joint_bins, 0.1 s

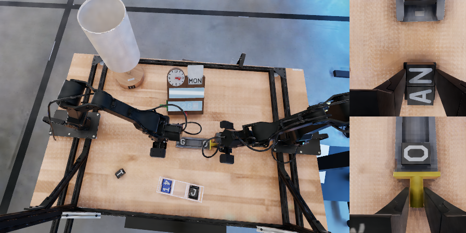R joints 11 91 30 1 6 10, -44 -146 17, 0 50 -86, 100 -1 0, 14. L joints -6 112 67 -36 -1 -5, -43 93 21, -1 -14 -99, -100 3 0, 31. Camera -241 29 905, 34 2 -94, 7 -100 0

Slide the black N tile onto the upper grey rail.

128 128 128 128 128 128 0 128 126 129 124 128 128 2
